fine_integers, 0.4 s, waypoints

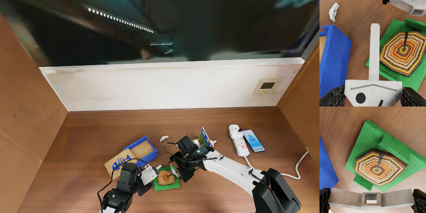R 257 11 102, 9 43 -90, -77 -54 -34, 77. L 223 146 120, 58 -42 -69, -76 -58 -28, 51. Camera -49 68 882, 69 2 -72, 0 -100 -3
25656,1130,10212,-24227,11823,1459,7690,22307,14589,12012,24475,-13897,11884,5104

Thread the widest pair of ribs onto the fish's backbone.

25646,1129,10211,-24228,11823,1461,6632,20618,12152,11281,24506,-14085,12424,4060
